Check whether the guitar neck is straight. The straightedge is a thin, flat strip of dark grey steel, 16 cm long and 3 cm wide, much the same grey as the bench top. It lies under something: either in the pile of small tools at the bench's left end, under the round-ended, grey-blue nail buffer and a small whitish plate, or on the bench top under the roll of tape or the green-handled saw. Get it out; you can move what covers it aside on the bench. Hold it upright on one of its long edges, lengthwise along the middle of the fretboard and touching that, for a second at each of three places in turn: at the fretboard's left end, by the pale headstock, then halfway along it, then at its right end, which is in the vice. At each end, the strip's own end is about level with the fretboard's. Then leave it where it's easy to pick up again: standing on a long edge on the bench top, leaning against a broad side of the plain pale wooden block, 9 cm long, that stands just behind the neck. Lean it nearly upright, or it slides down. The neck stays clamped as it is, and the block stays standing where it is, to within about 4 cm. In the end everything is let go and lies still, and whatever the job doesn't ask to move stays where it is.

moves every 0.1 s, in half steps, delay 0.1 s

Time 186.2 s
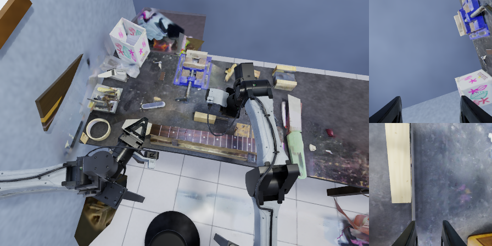C566 R535680348473593525519480596023 L468648320547507588467594510053

R509520502
R509518502
R504516501
R502510499
hold
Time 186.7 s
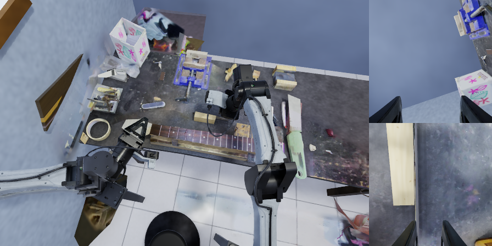C566 R535683348473594522519483597023 L468648320547507588467594510053

hold
hold
hold
L498504515496496509460
L496506530493492519460
L493504550486488526470
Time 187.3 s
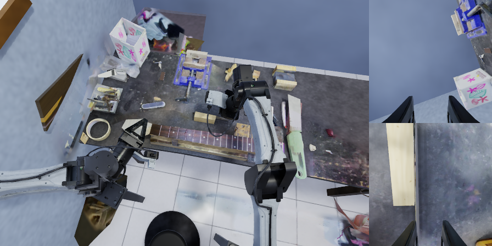C566 R535683348473594522519483597023 L467650321545511589462592508022

L495492559484488525488
L492494562480488524500
L492500562475488523500
L485504560473488522500
L481506559470488519500
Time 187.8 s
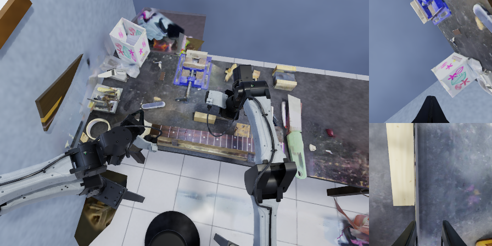C566 R535683348473594522519483597023 L462655334526535590439578487000

L473508555469486515500
L471508553468486511500
L464510549465486508500
L461512546464484504500
L459510540465484499500
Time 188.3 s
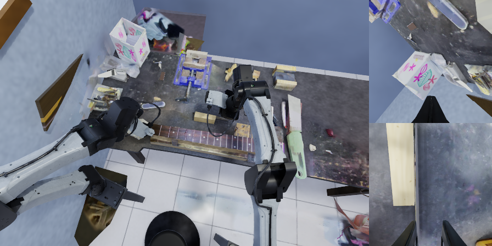C566 R535683348473594522519483597023 L452663345504562578431558458000

L456512537465482499500
L453512532464482495500
L452512530465480493500
L452510523464480489500
L453512519464478489500
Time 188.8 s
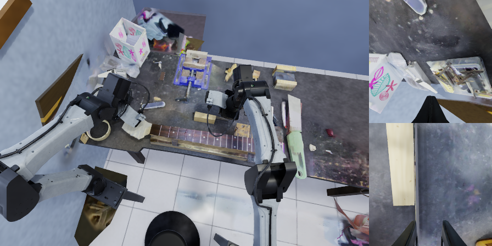C566 R536683348473594522519483597023 L438669350489582556438539431000

L453510517465478487500
L452508515467476484500
L453506511468474480500
L455504508469474479500
L457504503471474477500
